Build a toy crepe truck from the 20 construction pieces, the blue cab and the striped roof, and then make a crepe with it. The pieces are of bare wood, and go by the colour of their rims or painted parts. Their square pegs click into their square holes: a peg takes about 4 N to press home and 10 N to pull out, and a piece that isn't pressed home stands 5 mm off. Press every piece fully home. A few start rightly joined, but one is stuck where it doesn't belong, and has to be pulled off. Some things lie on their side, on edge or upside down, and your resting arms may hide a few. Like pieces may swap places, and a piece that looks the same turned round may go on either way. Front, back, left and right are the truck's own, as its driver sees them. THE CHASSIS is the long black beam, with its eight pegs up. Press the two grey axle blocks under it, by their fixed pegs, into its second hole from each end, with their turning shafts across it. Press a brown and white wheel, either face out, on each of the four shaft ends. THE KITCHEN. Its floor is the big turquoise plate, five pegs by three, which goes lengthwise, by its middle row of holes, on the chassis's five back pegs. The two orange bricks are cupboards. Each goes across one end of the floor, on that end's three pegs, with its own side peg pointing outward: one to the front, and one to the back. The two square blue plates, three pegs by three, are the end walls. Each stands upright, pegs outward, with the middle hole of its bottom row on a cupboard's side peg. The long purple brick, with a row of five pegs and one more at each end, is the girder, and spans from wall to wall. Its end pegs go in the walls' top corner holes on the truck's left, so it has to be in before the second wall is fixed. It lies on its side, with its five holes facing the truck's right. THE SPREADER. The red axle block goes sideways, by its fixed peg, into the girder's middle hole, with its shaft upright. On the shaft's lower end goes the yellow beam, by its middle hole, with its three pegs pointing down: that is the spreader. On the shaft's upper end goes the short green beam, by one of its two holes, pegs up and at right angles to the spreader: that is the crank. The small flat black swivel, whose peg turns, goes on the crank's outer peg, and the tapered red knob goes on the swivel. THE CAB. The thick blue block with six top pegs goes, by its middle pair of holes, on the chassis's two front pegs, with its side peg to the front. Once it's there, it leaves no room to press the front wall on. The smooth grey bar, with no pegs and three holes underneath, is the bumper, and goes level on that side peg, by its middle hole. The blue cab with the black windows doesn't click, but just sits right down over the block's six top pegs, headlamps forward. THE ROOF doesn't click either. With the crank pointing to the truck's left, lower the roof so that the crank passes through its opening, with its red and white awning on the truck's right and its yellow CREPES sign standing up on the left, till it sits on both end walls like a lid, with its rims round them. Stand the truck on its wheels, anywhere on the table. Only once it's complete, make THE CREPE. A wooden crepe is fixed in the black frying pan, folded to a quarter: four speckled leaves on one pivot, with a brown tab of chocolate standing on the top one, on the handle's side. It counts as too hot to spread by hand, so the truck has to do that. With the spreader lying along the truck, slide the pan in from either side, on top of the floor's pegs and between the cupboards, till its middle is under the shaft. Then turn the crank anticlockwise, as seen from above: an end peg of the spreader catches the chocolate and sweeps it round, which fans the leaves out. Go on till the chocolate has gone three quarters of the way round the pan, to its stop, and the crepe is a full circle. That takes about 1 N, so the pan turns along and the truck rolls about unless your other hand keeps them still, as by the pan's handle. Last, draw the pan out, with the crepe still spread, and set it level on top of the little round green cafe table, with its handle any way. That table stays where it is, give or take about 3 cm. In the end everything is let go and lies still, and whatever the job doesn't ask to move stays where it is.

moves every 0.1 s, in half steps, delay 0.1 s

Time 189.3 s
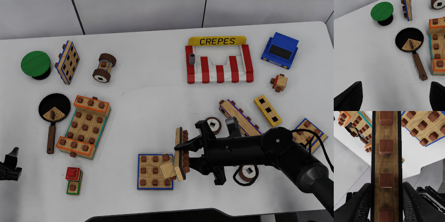C567 R505690304420559512531557424031 L406680311492571570595527483069

R515446547520512505490 L517512581505506508500
R519438553522514507490 L527512584508508506500
R525432556524516507490 L537512580508512506500
R529428556524516507490 L549512577510514505500
R529424556526518508490 L555512576510514503500
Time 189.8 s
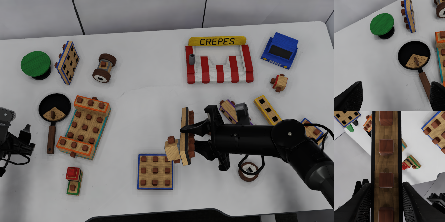C567 R509681313420555524523566428031 L412683325494568573592532478069

R527428550524516505490 L562512568510516501500
R527432544522514505490 L568514562510518499500
R528436540520514505490 L573514559510520499500
R520454527514510503490 L579514553508520496500
R511470515510508503490 L581516547508520495500
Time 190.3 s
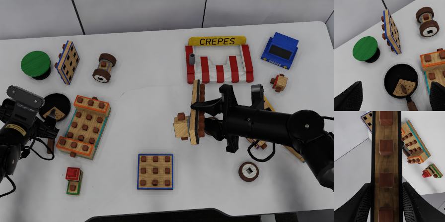C567 R513670321420549536516574435031 L425687336503564577589533469069

R507480508506506500490 L584516541508520495500
R506484506506504500490 L586518535506522492500
R506484504506504502490 L588518529504522492500
R506484504506504500490 L589518525504522492500
R504486504 L589520520503524490500
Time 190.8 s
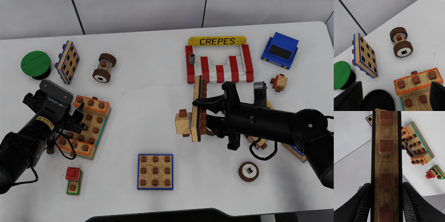C567 R513669321420548537515575436031 L442691342517561578585531457069

R504492506 L591522516503524490500
R502496504 L591522512501524488500
L594522510501524490500
L594520510501522488500
L594520510501522490500
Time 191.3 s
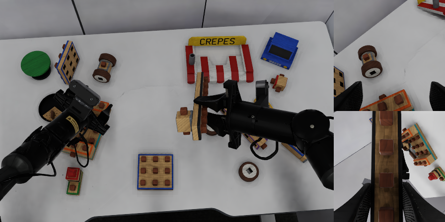C567 R514668322421547539514576437031 L461696344535558574578526443069

L592522510501522488500
L594522508501522488500
L592522508499522488500
L592524504499522490500
L592526500497522490500
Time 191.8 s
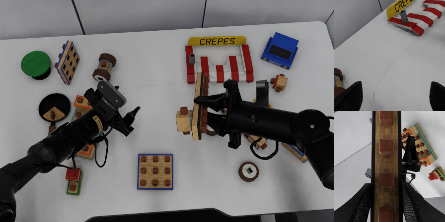C567 R514668322421547539514576437031 L476701345548556568571520433069

L592528498497522490500
L591530492497522488500
L591530488497522490500
L589530485495522490500
L587532479495522490500
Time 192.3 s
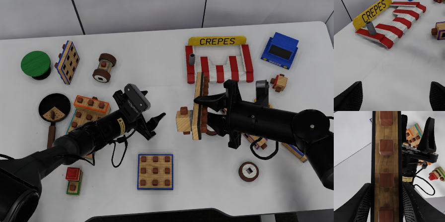C567 R514668322421547539514576437031 L493707343561554558562513423069

L586534475493522490500
L584536473493522490500
L582536469493522492500
L574532468493522492500
L566530470492518494500
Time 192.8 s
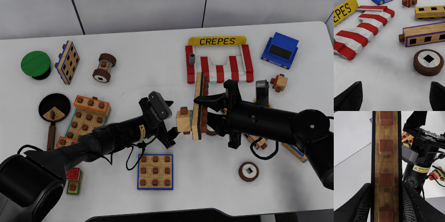C567 R514668322421547539514576437031 L509714337572552545550505414069

L556524473494516494500
L537516482496510496500
L533514488498508496500
L530514494498506498500
L530516494
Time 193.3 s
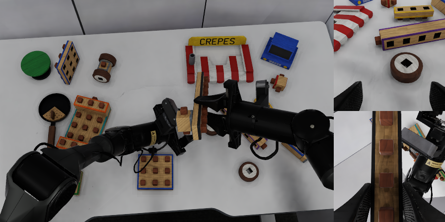C567 R514668322421547539514576437031 L516718334577551538544501410069

L526514494498504498500
L524514495
L522512497498504498500
L524512497
L522510495
